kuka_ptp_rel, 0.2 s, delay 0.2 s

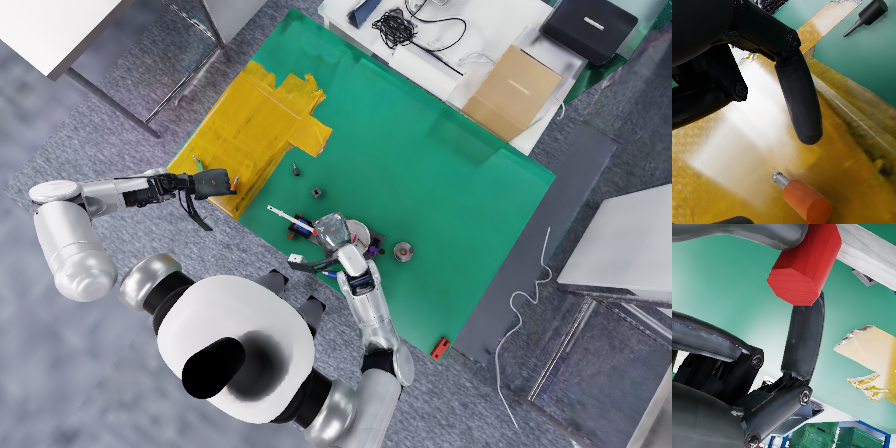R joints -39 -11 60 -86 54 25 -9, 343 34 164, 9 31 -95, 58 76 30, 18, tips 70 131 57, 54 126 141, 33 96 74, 11 104 76, -12 113 68. L joints -3 61 -42 -92 -57 12 -16, 271 375 58, 21 -1 -98, -48 87 -11, 42, tips 51 -123 96, 3 -141 151, -10 -96 73, -31 -98 75, -50 -97 68. Camera 291 -68 1117, 11 7 -99, 59 -80 1

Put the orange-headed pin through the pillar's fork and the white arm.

R: PTP_REL {A1 0.06, A2 0.08, A3 0.10, A4 0.40, A5 0.13, A6 -0.39, A7 -0.14}
R: GRIP(9.0)
L: GRIP(40.8)
